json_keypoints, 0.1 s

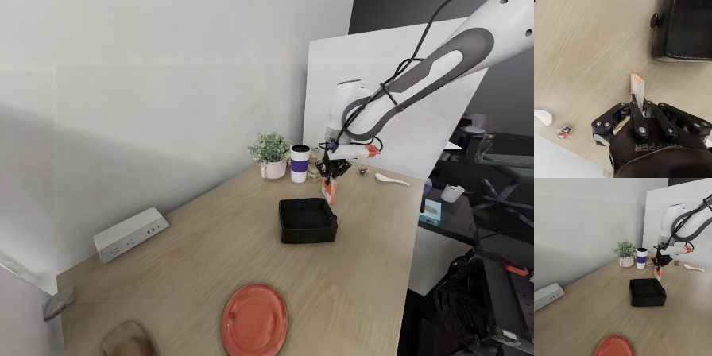R 662 -68 77, 0 1 -100, 74 67 1, 14. Camera 485 521 463, 55 -65 -53, -78 -63 -4
{"arm": {"points": [662.3, -69.2, 197.4, 649.4, -79.5, 77.3, 674.8, -56.7, 77.5]}}

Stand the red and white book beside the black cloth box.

{"arm": {"points": [660.6, -67.8, 197.0, 652.7, -73.8, 77.0, 667.9, -60.1, 77.0]}}
